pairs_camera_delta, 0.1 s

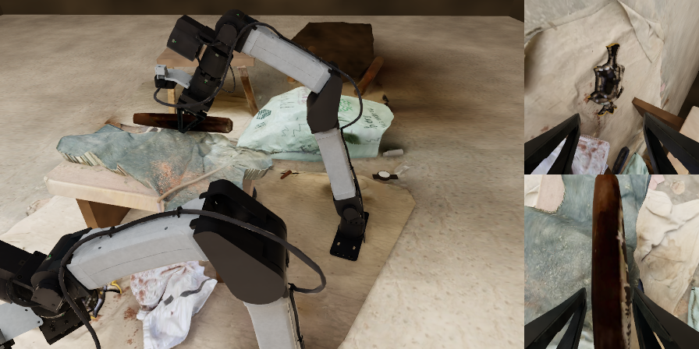R -177 -123 861, -49 69 54, 5 -59 81, 53. L -366 227 657, -44 34 83, -51 -86 8, 71. Camera 704, -1 -83 -56

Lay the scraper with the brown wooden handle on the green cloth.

R: position x=+32 y=-56 z=-11 rotation rx=+0.2 ry=+0.0 rz=+11.9 grip=+1 | L: position x=+0 y=+0 z=+0 grip=+1
